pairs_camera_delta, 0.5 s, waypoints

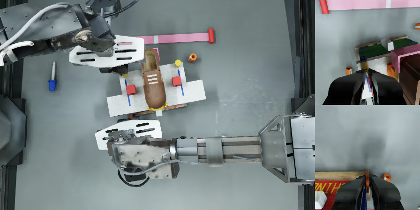R -71 43 673, -3 -19 98, -99 17 0, 4. L -82 -80 584, 16 15 97, 99 -2 -16, 0. Camera 714, -1 -7 -100

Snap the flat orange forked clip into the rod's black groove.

R: position x=+0 y=+2 z=+3 rotation rx=+0.4 ry=+0.4 rz=-0.4 grip=-4 | L: position x=-11 y=+5 z=+19 rotation rx=-1.0 ry=-3.2 rz=+0.2
